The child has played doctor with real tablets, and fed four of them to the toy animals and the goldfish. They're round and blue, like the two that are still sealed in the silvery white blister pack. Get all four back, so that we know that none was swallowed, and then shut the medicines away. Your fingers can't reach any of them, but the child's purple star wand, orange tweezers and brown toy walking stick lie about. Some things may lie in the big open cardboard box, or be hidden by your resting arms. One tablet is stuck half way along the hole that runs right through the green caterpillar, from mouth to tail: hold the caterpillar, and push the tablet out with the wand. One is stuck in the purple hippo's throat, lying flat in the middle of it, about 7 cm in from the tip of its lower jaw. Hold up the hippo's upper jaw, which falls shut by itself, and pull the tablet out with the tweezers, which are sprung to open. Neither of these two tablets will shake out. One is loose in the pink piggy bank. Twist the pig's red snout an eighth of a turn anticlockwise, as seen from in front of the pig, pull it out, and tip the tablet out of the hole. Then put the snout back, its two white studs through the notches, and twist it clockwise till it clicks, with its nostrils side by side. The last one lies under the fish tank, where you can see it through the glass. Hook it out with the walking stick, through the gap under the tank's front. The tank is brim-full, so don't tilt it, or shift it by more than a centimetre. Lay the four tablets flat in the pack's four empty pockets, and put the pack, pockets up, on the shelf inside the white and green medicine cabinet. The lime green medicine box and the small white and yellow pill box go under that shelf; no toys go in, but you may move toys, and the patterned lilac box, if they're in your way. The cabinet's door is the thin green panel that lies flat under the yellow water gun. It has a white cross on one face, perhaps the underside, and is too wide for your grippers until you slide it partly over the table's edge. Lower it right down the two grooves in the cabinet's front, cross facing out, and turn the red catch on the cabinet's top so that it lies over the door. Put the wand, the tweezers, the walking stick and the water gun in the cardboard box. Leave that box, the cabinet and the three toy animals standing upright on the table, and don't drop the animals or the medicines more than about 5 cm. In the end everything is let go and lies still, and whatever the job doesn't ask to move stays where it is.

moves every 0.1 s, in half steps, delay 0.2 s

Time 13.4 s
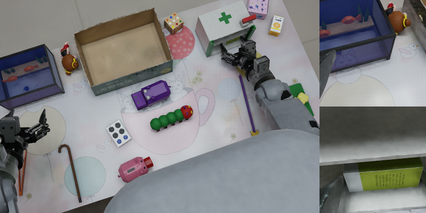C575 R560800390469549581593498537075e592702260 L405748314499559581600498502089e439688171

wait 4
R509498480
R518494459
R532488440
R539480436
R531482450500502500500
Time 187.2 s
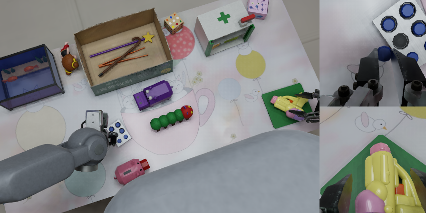C575 R607789327436571529541500591058e640649283 L455792301501597525600500497014e391666245

L521498499
L521498499
L519498499
L513498499
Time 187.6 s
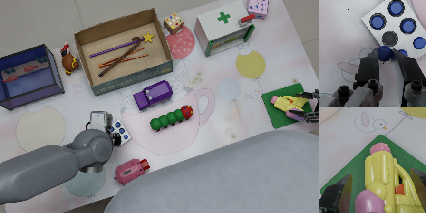C575 R607789327436571529541500591058e640649283 L458792300501597525600500497014e392667245

L506498501
L503498503
L503500503
hold
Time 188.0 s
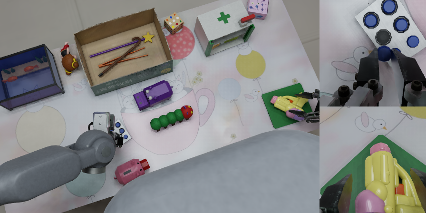C575 R607789327436571529541500591058e640649283 L459792300501597525600500496014e393667246

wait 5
L500526508
L500554515502500499490
L497554512
L491544502
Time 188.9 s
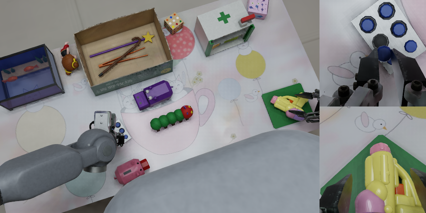C575 R607789327436571529541500591058e640649283 L461796303503596526600498496014e394669247

L496522501500500502514
L499508498500500500509
L499502496500500500507
L499502496
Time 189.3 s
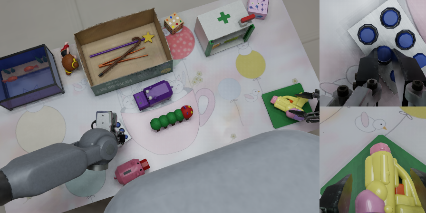C575 R607789327436571529541500591058e640649283 L460801303502596526600499497018e397672248

L497502495
L499502496
L499502496
L498474493
L498448491
L500430494e472476472
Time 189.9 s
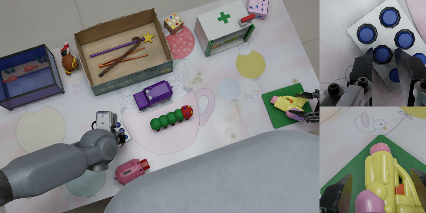C575 R607789327436571529541500591058e640649283 L460800302501597526600499497022e396671247

L504426499e474478471
L504454499
L507482498
L500496502
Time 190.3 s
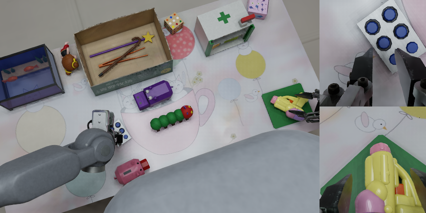C575 R607789327436571529541500591058e640649283 L460788301502596526600499497022e392668244

L498498501
L498498501
L498498501
L498498501
L498498501
L498498501
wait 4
R488520505
R477540509
R466550512
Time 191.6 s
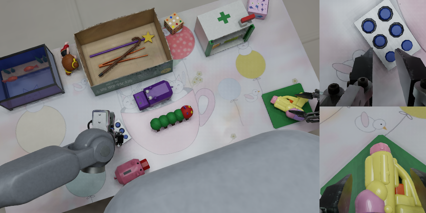C575 R607790327436571529541500591058e639651283 L460788301502596526600499497022e392667243

R469548517
R484530515e485540484
R491516510e495526480
R500510510
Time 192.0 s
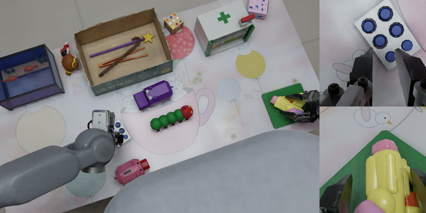C575 R601799329435571528540501592058e636659282 L460788301502596526600499497022e392667243

R499508504500500500460
R498504501500498500460
R501500502502500500460
R501498504502500500460
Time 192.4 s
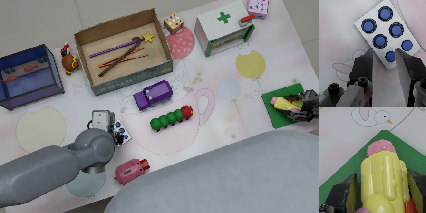C575 R601800329435571528540501591042e635662281 L460788301502596526600499497022e392667243

R501498504500500500460
R501498502500500500460
R501464504
R501428504
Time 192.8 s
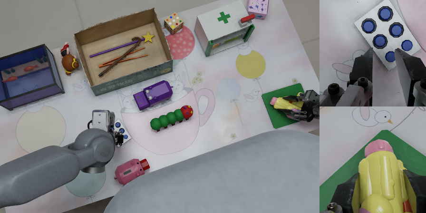C575 R601800329435571528540501592042e636661281 L460788301502596526600499497022e392667243

R504442501
R499478498e513478491
R493500496e503502488
R496498499
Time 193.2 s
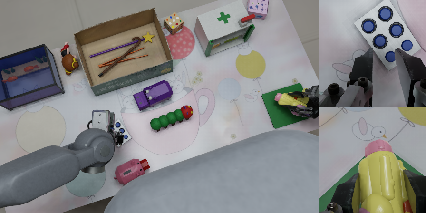C575 R602791330436571528540500592042e640652281 L460788301502596526600499497022e392667243

hold
hold
hold
hold
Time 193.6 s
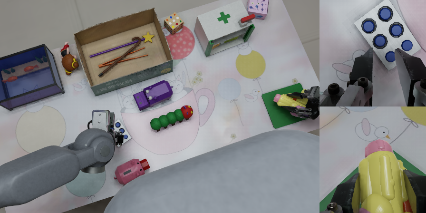C575 R601792330435571528540500591042e640653280 L460788301502596526600499497022e392667243

hold
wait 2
R475490510
R448478520
R427466527
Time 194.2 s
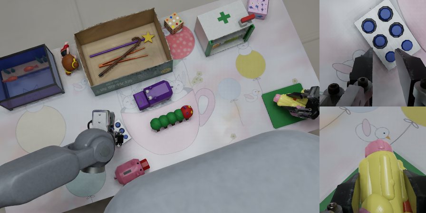C575 R601791330436571528541501591042e640651280 L460788301502596526600499497022e392667243

R447474522
R450476520
R443476521
R427466529e505488497
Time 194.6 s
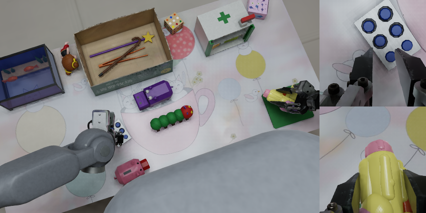C575 R591787333436571528541501591042e641648281 L460788301502596526600499497022e392667243

R450476520e504494493
R452476519
R446480517
R426468525
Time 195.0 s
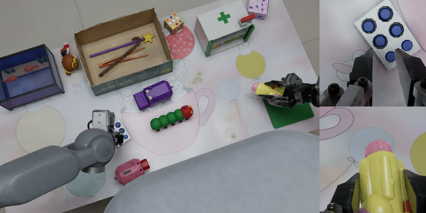C575 R580783337436571528541500591042e642646281 L460788301502596526600499497022e392667243

R449474522
R451478521
R445480523
R424470531
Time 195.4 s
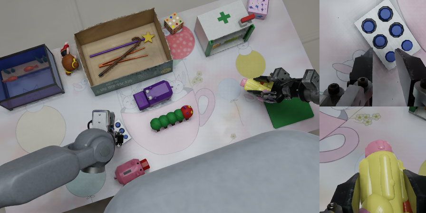C575 R570779340436572528541501591042e642645282 L460788301502596526600499497022e392667243

R445476521
R446480519
R439482522
R419472527
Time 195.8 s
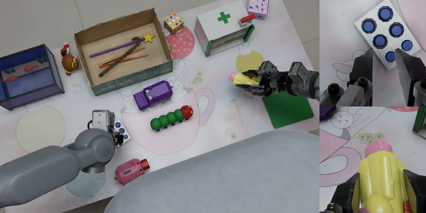C575 R560776344436572528541501591042e641647284 L460788301502596526600499497022e392667243

R443478521
R448482520
R440486524
R418476529
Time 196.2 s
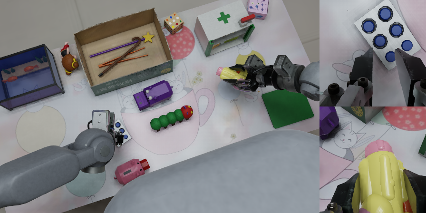C575 R550773348436572528541500591042e639650285 L460788301502596526600499497022e392667243

R441480520e487528501
R446484519e485530500
R439490520
R420484523
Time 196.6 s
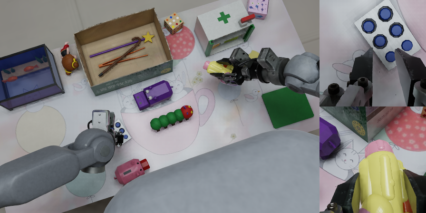C575 R539770352436571528541500591042e636654286 L460788301502596526600499497022e392667243

R443482523
R445486523
R438492524
R421488528
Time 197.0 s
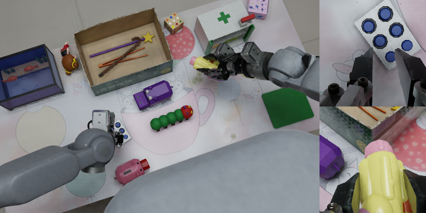C575 R528768356436571528540500591042e632660288 L460788301502596526600499497022e392667243

R447490522
R451494523
R442498525
R423494528
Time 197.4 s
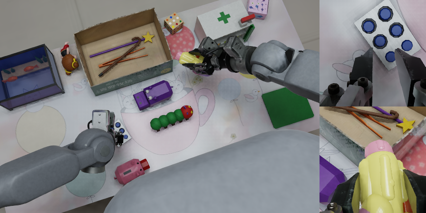C575 R517767359435571528540501592042e627665291 L460788301502596526600499497022e392667243

R446496517
R450498518
R443504523
R421500526e442542518
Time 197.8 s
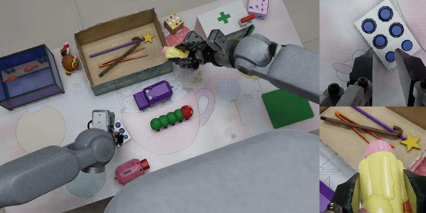C575 R506767364436571528541500591042e619672295 L460788301502596526600499497022e392667243

R448498518e460530511
R450498518
R442504527
R421502528
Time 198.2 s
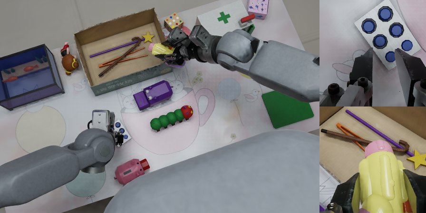C575 R495767367436571528541500591042e611678298 L460788301502596526600499497022e392667243

R446500517
R452504517
R443508523
R424506524
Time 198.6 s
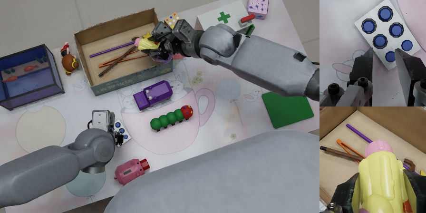C575 R484768371435571529541500591042e602681302 L460788301502596526600499497022e392667243

R446502517
R452508517
R443514521
R424512522
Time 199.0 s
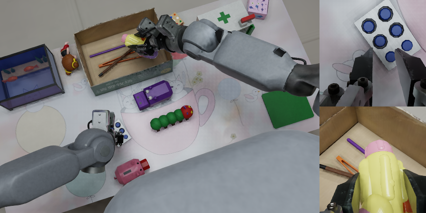C575 R473769375435571529541500591042e591684305 L460788301502596526600499497022e392667243

R449504514
R475530510
R486562507
R487566501
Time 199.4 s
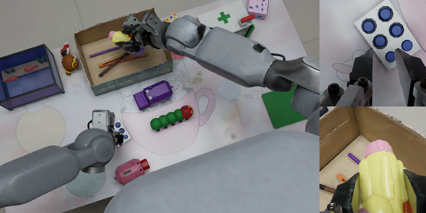C575 R463770378435570529541500591042e582686307 L460788301502596526600499497022e392667243

R492566498
R498570501
R502568499
R501556496
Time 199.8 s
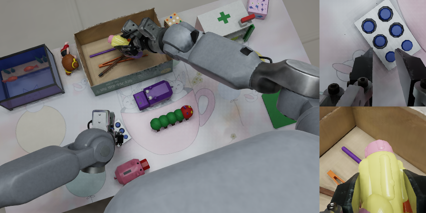C575 R461784379434570529540500591042e573688307 L460788301502596526600499497022e392667243

R500546500
R498528500500500498520
R500510500500500498520
R496500501500500500517
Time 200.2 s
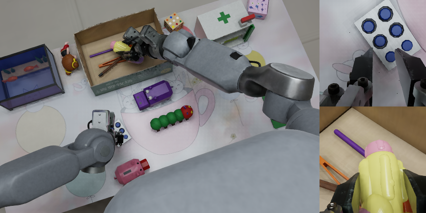C575 R461793379435571529541500591043e567689306 L460788301502596526600499497022e392667243

R496500499500500500507
hold
hold
hold
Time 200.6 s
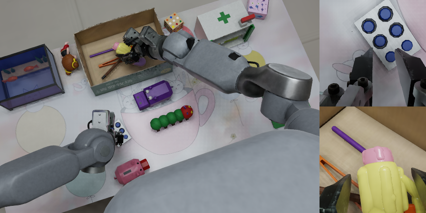C575 R461794379435571529541500591061e568689306 L460788301502596526600499497022e392667243

hold
R498452500
R498404500
R495372505
R495372503
R495418503
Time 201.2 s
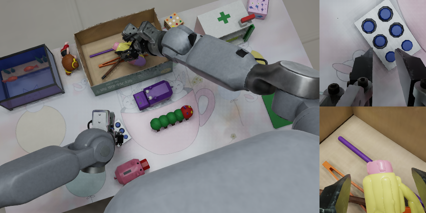C575 R462780378436572528541500591061e574688307 L460788301502596526600499497022e392667243

R497464505
R501496502
R504500501
hold
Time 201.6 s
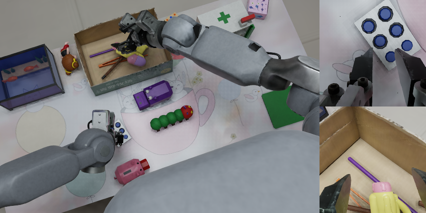C575 R461770379435571529541500591061e580686308 L460788301502596526600499497022e392667243

hold
R503502503
R503502503
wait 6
R502492482493502496500 L471500509
R503482462485506494500 L442500518
R496474458485506494500 L426500525
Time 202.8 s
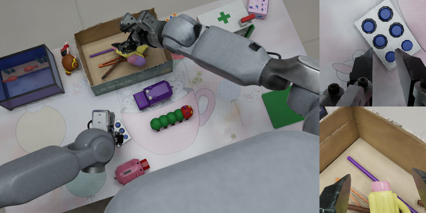C575 R462770378437573528542502591061e581686308 L459788301503597526600498496022e391666243

R497486448483506494500 L430500526
R501498440482508491500e504500499 L430500526
R499504440482508491500e503496505 L430500526
R500508434482506489506 L428500525
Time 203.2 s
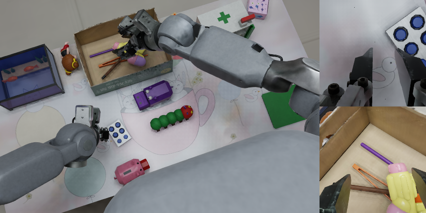C575 R463768368443579522548511587061e582685308 L446788305503597526600498496022e387661240

R501508432483510487506 L430500524
R504508435485506486500e498454549 L428500523
R502510433489504487500e496468534 L457500514
R506512434491506487500 L484500506
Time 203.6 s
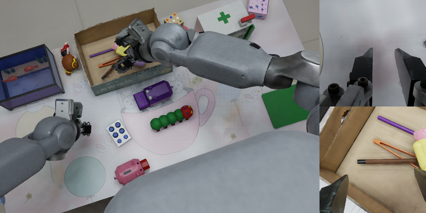C575 R463770355450586513556520581066e583682312 L432788309502597526600498496022e385657239

R503514422488506489500
R500514418490508491500e492506498
R501516416494508490500
R501516416496508491500
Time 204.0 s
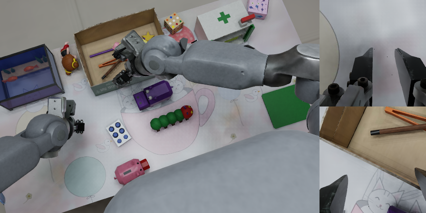C575 R465773343458590511563520575066e582680313 L431788310502596526600499497022e384656239

R495516412498508493500 Le499492514
R497516415501508496500e490510491 Le498490516
R497516415501508496500e488504499
R504518417508506494500 L504502499
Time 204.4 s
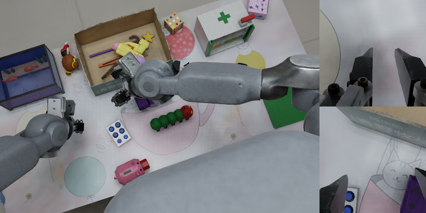C575 R466776328464592513571517569066e580684310 L430788310502596526600499497022e384655239

R500518418511508497500 L504502499
R501522405509508498500
R501522407511508499500e486534457
R499522413512508501500e485534455
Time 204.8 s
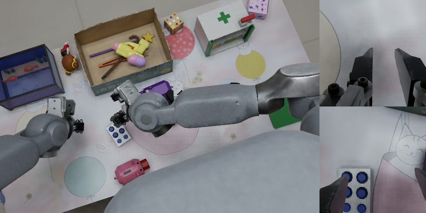C575 R467780315469592523576509564066e578688305 L430788310502596526600499497022e384655240

R500522418510506500500
R503516437506504500500 Le499492512
R500518452506502500500 Le499492512
R501520465506504500500
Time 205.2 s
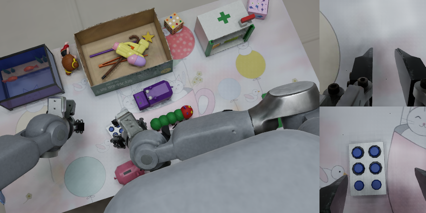C575 R468784302470590533580504560066e576694298 L431788310502596526600499497022e384654241

R501524463504502499500
R501518471504502501500
R501514478
R503514480504502499500
